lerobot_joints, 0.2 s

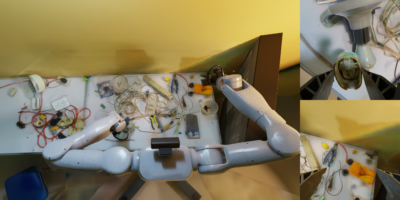R joints -102 30 92 -114 123 34 -9, 459 -300 325, 55 15 -82, 25 -97 -1, 82. L joints 11 -5 21 -137 -161 -11 67, 206 232 112, -1 -3 -100, 72 -69 1, 43. Camera 7 51 1341, 31 0 -95, -3 -100 -2
{"right_j1.pos": -101.7, "right_j2.pos": 30.4, "right_j3.pos": 91.9, "right_j4.pos": -113.7, "right_j5.pos": 122.8, "right_j6.pos": 33.8, "right_j7.pos": -9.1, "right_grip.pos": 99, "left_j1.pos": 11.4, "left_j2.pos": -5.2, "left_j3.pos": 21.5, "left_j4.pos": -136.9, "left_j5.pos": -160.5, "left_j6.pos": -11.3, "left_j7.pos": 67.4, "left_grip.pos": 52}

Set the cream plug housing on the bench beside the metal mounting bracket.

{"right_j1.pos": -101.7, "right_j2.pos": 30.4, "right_j3.pos": 91.9, "right_j4.pos": -113.7, "right_j5.pos": 122.8, "right_j6.pos": 33.8, "right_j7.pos": -9.1, "right_grip.pos": 99, "left_j1.pos": 12.9, "left_j2.pos": 5.1, "left_j3.pos": 21.4, "left_j4.pos": -138.5, "left_j5.pos": -160.9, "left_j6.pos": -13.6, "left_j7.pos": 66.1, "left_grip.pos": 0}
